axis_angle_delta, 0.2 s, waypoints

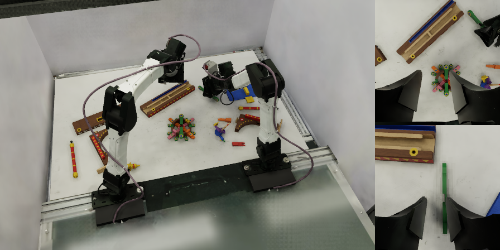R 449 -175 40, 66 44 -61, 53 -85 -5, 34. L 372 11 222, 63 -15 -76, -23 -97 0, 50. Camera -595 162 1148, 61 -14 -78, -22 -98 0

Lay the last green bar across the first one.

right position: 4.3 1.1 0.8; rotation: 0.18 -0.98 0.07 7.8; gripper: 3.4
left rotation: -0.14 0.97 0.18 0.6; gripper: 5.0
